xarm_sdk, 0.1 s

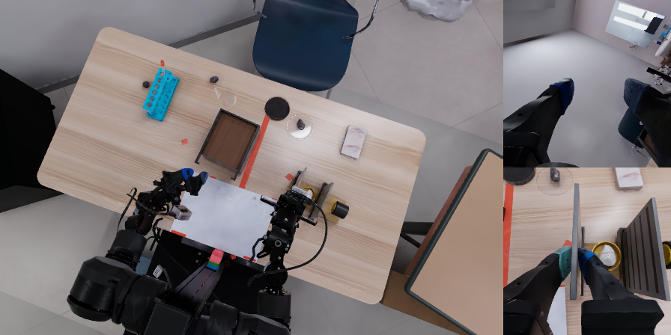R 331 -158 136, 76 -8 -64, -10 -100 1, 5. L 280 107 234, 61 -61 50, 16 -52 -84, 50. Camera 216 -62 1137, 14 5 -99, 33 -94 0
right.set_servo_cartesian([330.7, -158.4, 136.1, 179.2, -50.0, -4.9])
right.set_gripper_position(44)
left.set_servo_cartesian([280.3, 107.4, 233.9, -59.5, -13.0, -142.5])
left.set_gripper_position(448)

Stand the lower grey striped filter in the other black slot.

right.set_servo_cartesian([330.7, -158.3, 131.8, 179.5, -50.2, -5.7])
right.set_gripper_position(0)
left.set_servo_cartesian([280.4, 107.4, 234.0, -59.4, -12.9, -142.5])
left.set_gripper_position(452)
